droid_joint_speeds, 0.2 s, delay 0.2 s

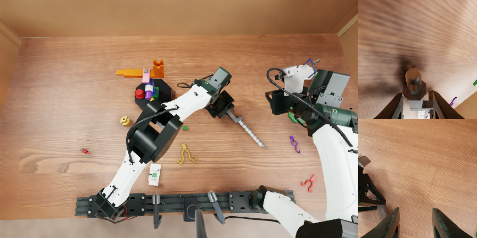R joints -14 74 58 -36 -19 -23, 342 -286 197, 64 16 -75, 24 -97 -1, 30. L joints -43 141 107 -33 32 -78, 347 -184 23, -11 -62 -78, 52 -70 49, 28. Camera 61 25 785, 32 0 -95, -2 -100 -1

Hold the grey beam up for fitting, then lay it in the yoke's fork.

[0.00, 0.00, 0.00, 0.00, 0.00, 0.00, 0.68, 0.01, 0.00, -0.01, 0.03, 0.02, 0.00, 0.98]
